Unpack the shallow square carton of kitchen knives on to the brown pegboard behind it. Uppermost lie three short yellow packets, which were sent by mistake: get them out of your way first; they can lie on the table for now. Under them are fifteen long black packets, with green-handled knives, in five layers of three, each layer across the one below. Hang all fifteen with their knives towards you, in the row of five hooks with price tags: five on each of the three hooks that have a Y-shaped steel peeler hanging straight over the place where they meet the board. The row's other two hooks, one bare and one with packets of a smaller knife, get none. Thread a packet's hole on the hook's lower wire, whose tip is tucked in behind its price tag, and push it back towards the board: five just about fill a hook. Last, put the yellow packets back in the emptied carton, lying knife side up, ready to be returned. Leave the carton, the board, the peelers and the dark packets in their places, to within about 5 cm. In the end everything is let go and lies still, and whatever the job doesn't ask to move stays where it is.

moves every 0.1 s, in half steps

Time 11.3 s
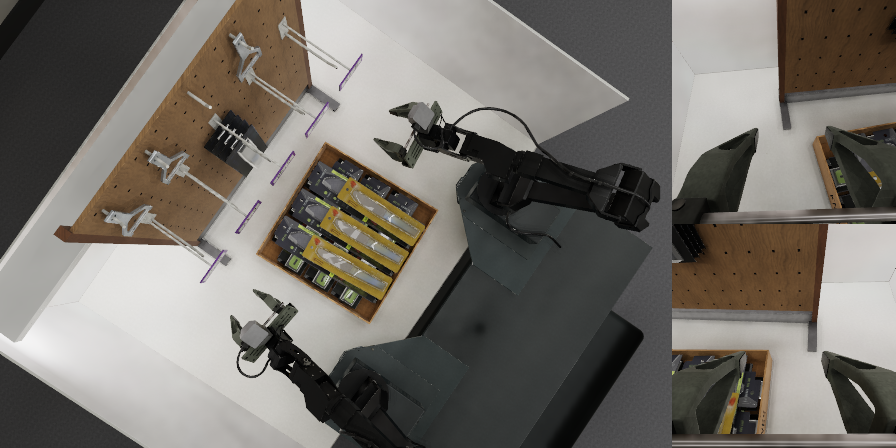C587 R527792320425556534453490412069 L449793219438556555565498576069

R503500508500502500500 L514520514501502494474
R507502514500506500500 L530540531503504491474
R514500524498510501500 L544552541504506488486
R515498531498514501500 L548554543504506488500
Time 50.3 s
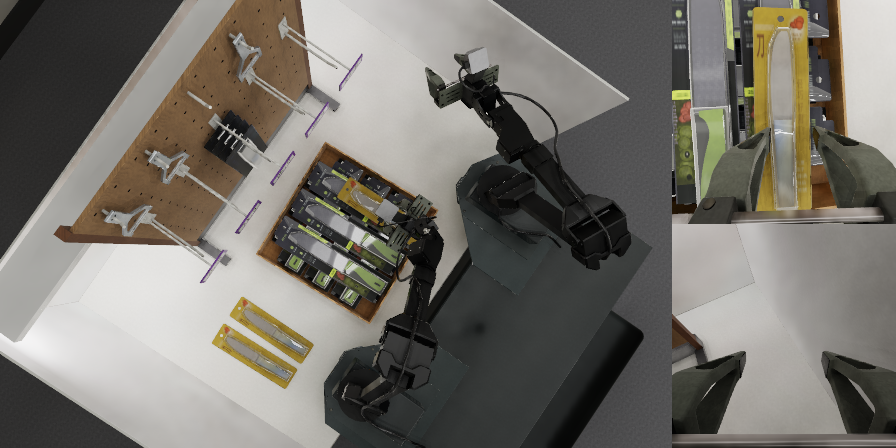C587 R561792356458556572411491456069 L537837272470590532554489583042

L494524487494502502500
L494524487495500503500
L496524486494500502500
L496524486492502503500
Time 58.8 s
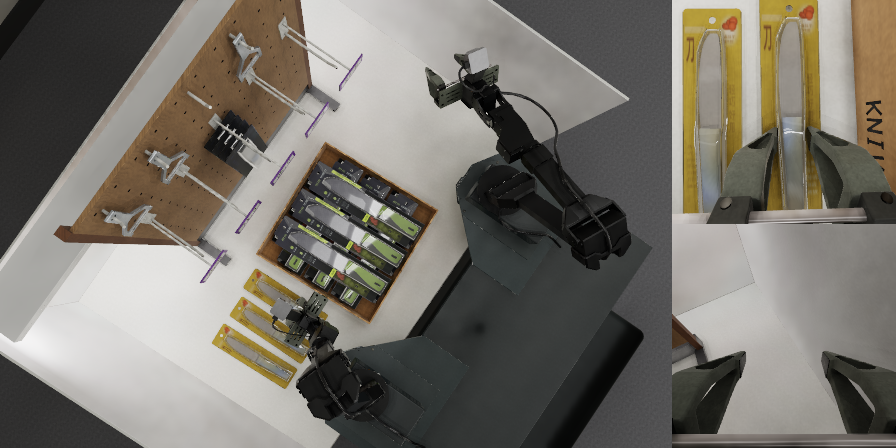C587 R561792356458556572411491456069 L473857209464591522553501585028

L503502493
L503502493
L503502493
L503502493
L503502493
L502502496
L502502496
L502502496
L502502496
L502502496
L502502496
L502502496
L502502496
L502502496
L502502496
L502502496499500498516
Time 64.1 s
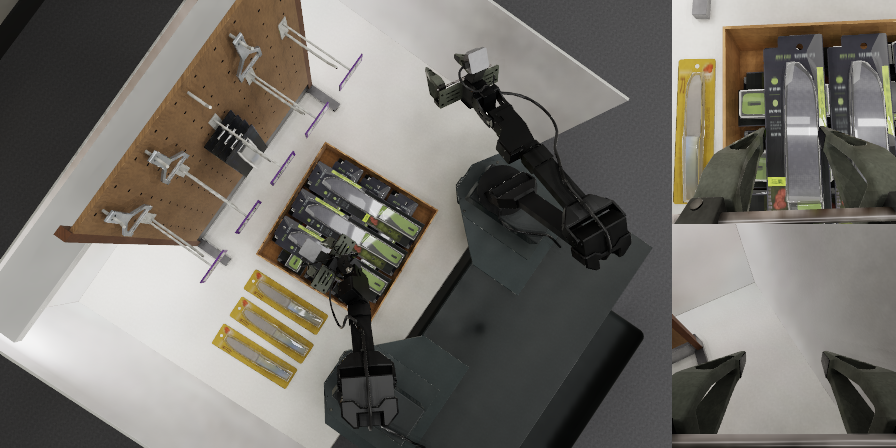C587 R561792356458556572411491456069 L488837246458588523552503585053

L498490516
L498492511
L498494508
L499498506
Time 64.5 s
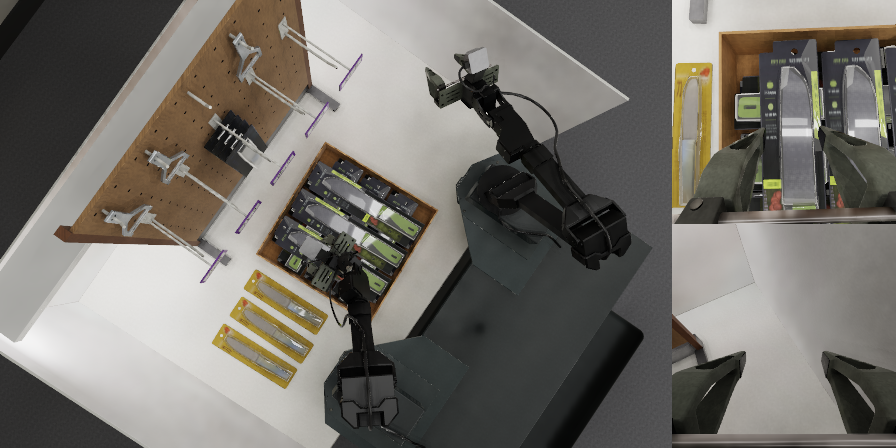C587 R561792356458556572411491456069 L488837248458587524553502585053

hold
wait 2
L502514503506498498500
L504530507511498495500
L506540501510500493500
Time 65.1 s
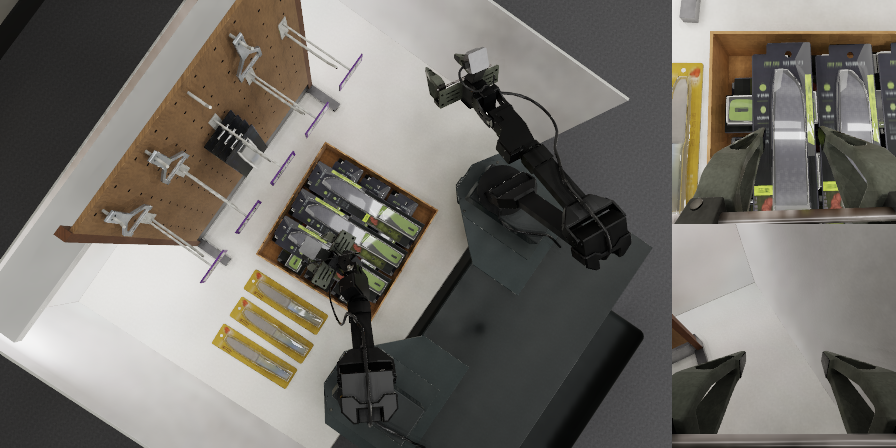C587 R561792356458556572411491456069 L489839250459586529552496585053

L505544497506500494500
L500538493
L498534489
L497522488
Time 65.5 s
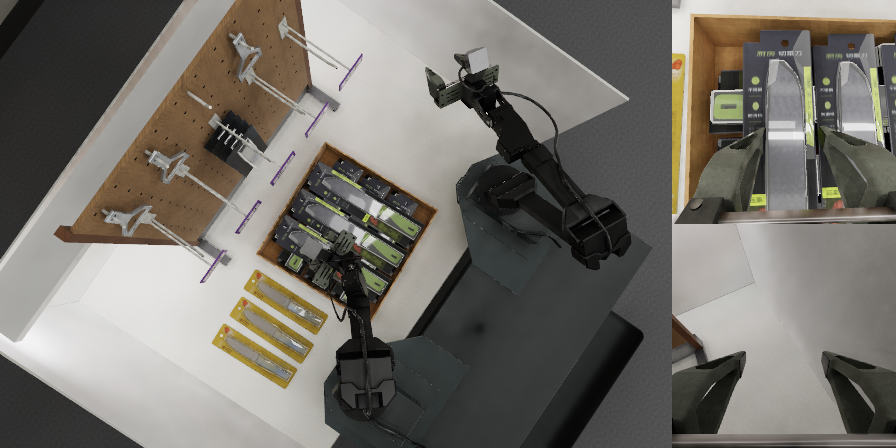C587 R561792356458556572411491456069 L490844251460586532552493585053

L496514486
L497510485
L497510485
L497510485
L497510485
L498510487
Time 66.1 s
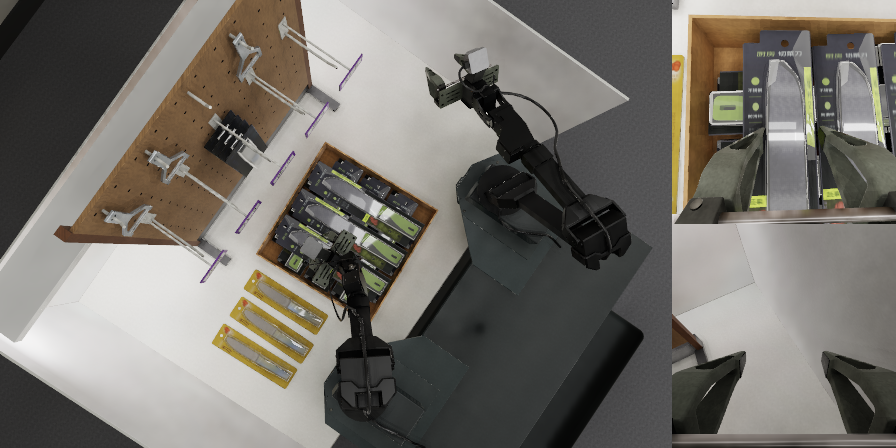C587 R561792356458556572411491456069 L490844252460586532553493585053

L497508488
L497508488497498499460
L497508488497498499460
L503508493499500498460
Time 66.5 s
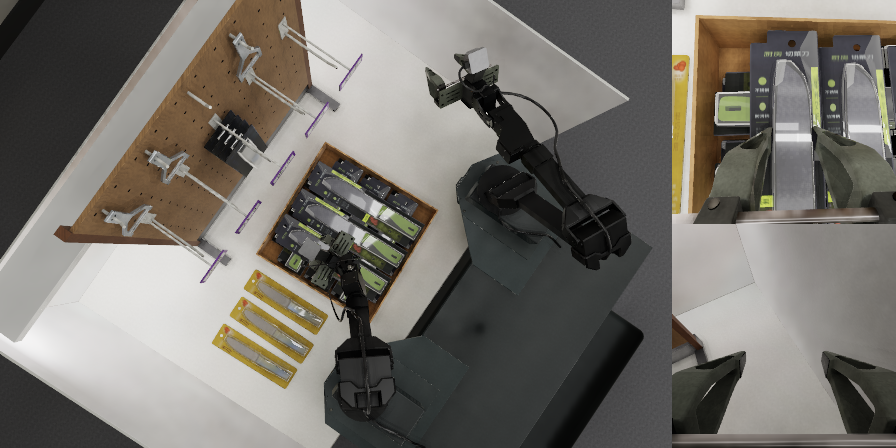C587 R561792356458556572411491456069 L488844251459586531552494585038

L506508494499500498462
L506508494499500498462
L506506494499500498462
L506490494
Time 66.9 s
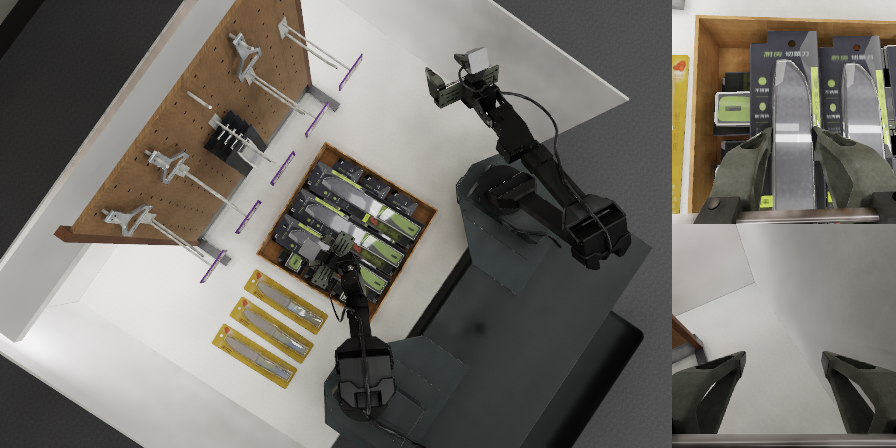C587 R561792356458556572411491456069 L489844250460586531552493585038

L506472494
L505446497
L502422503
L502436506
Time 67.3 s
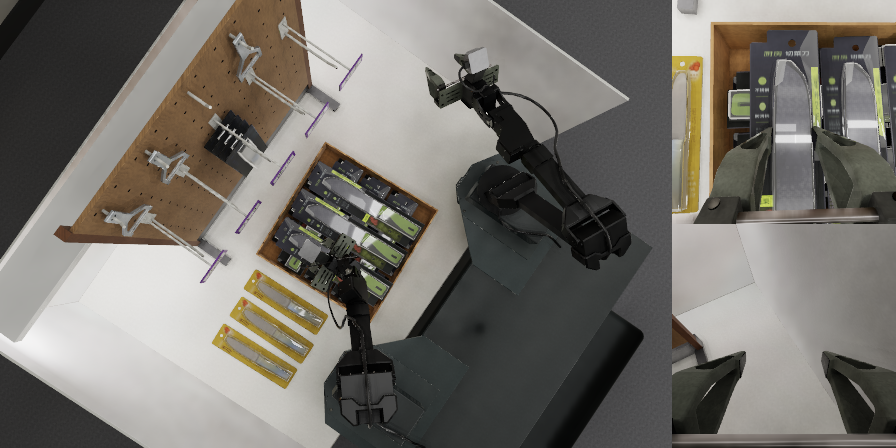C587 R561792356458556572411491456069 L489838248460587528552496585038

L502460513506498498490
L503476515
L501480516506500501490
L498480516507502503490
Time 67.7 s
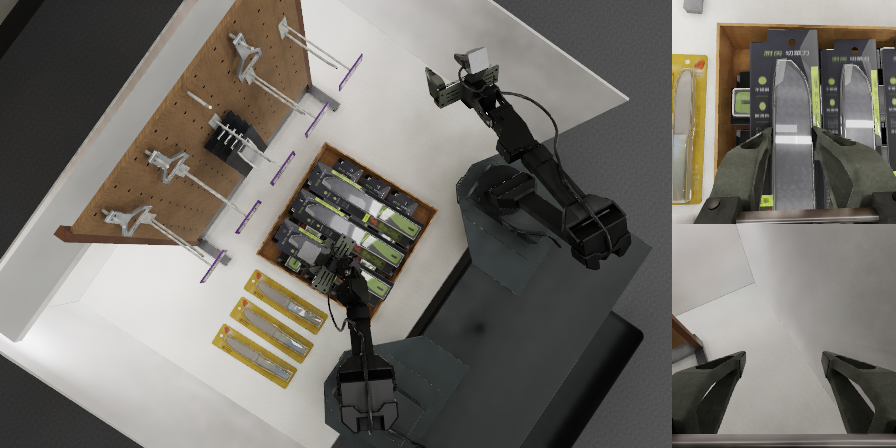C587 R561792356458556572411491456069 L489837247461588527551496586038

L499480517507502503490
L501484516
L501490509
L503494505
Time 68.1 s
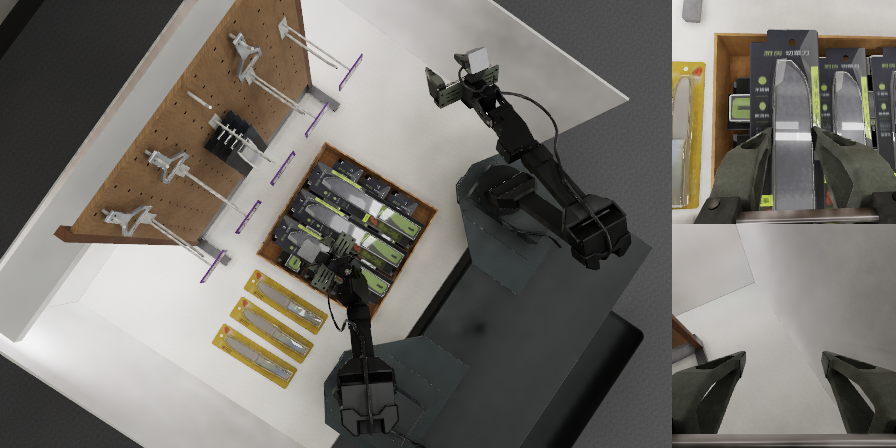C587 R561792356458556572411491456069 L489834249460587530551494586038

hold
hold
hold
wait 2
L481480500503502498490
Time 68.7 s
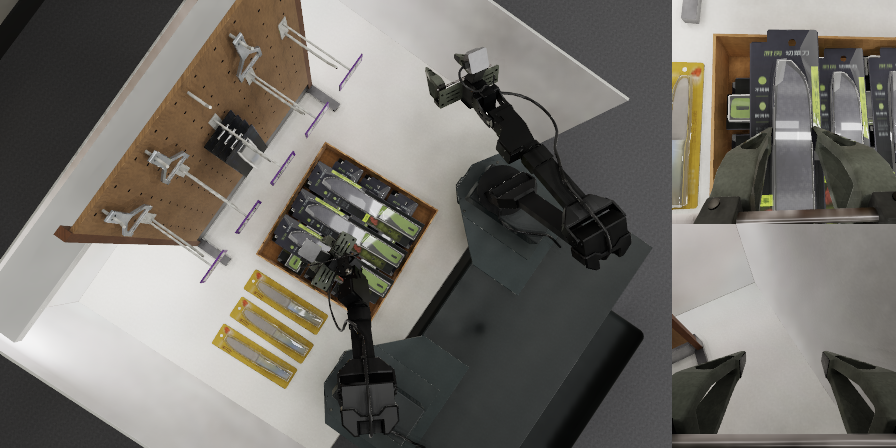C587 R561792356458556572411491456069 L489834250460587530552494585038

L466460499508504494490
L433436494518508495490
L414426485528510496490
L412426472534510501490
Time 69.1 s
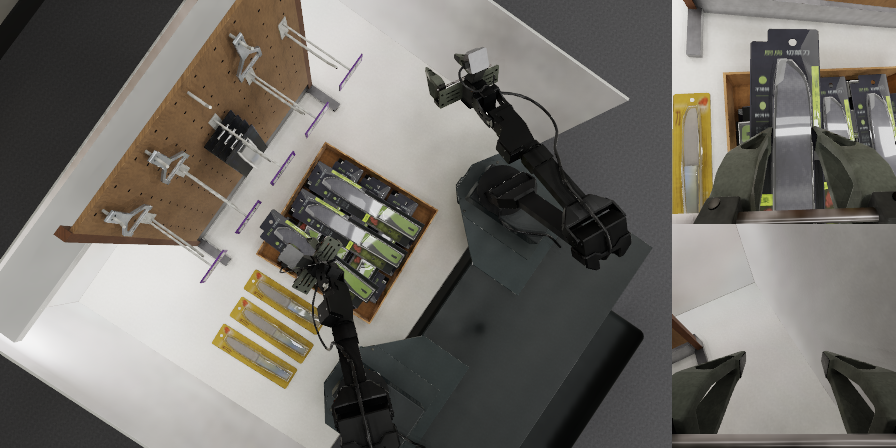C587 R561792356458556572411491456069 L479822250465583544558483579038

L420432466538510506490
L441442465536510515490
L454448466538508518490
L468456466534508523490
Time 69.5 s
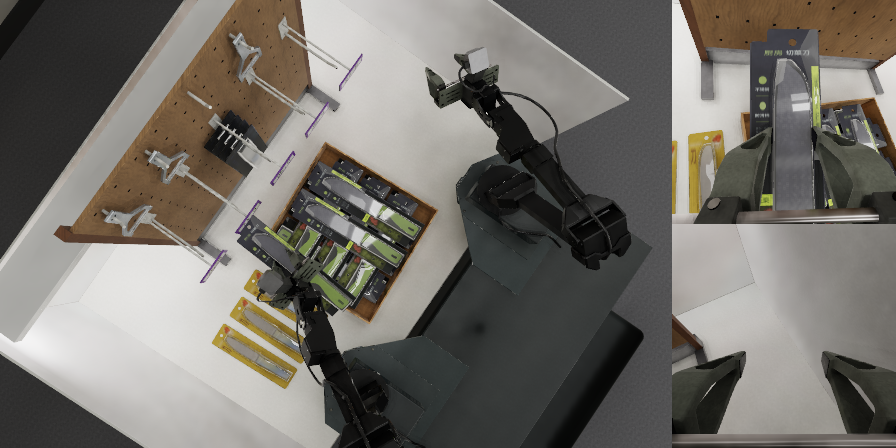C587 R561792356458556572411491456069 L468810245462567564567472569038

L475460469532506527490
L478464471534498526490
L481468472534494526490
L484470472532492530490
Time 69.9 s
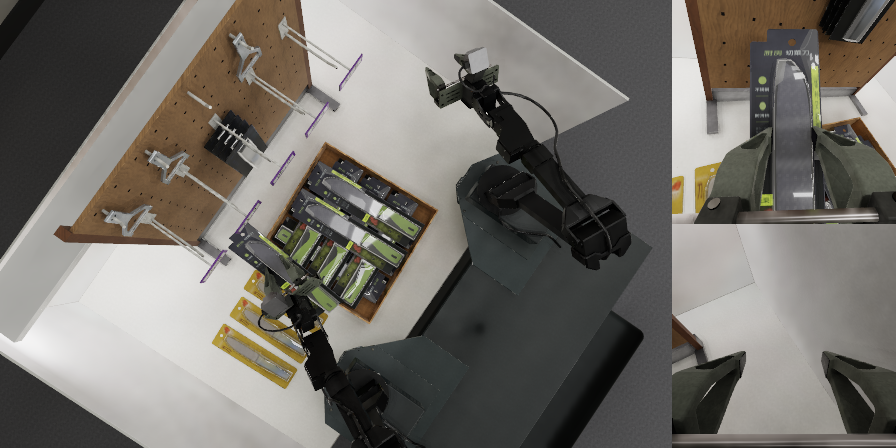C587 R561792356458556572411491456069 L465802241454545577574471561038

L486470471530490531490
L483472471527486530490
L483472471524484532490
L481472474522482533490
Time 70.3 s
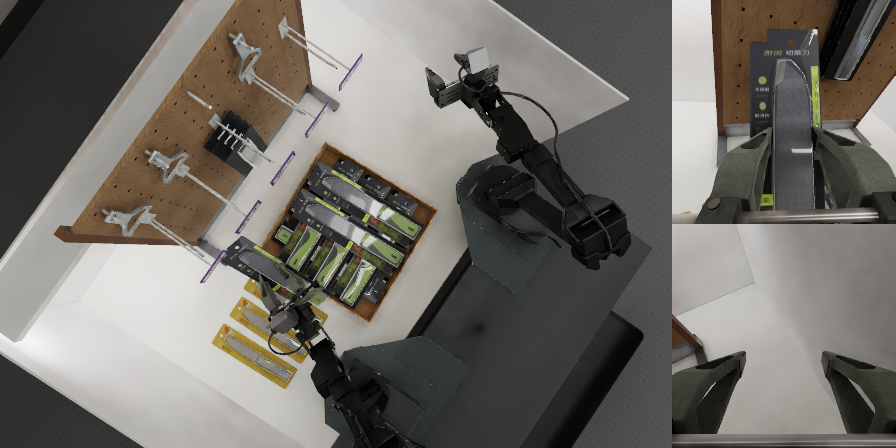C587 R561792356458556572411491456069 L462794238442520579575476561038

L483476478519482533490
L482476481515480533490
L481474482513478534490
L482474483512478536490
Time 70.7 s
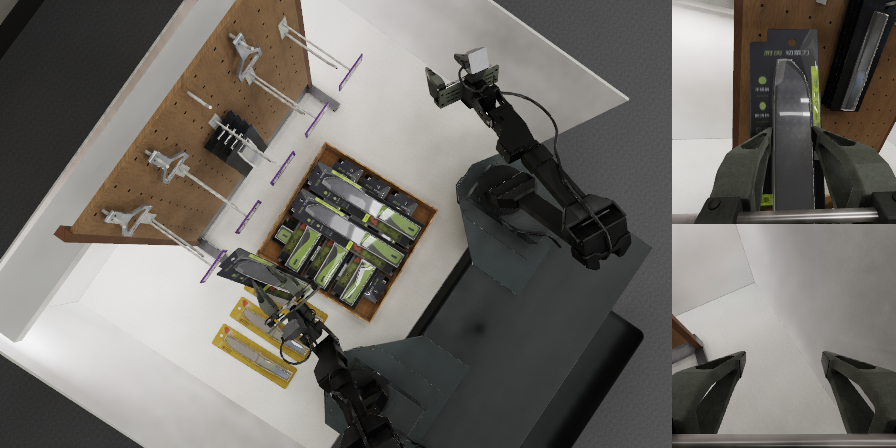C587 R561792356458556572411491456069 L459787236432496573573484567038

L480472484510478534490
L482468491509478535490
L479464494510476537490
L481460500510476537490
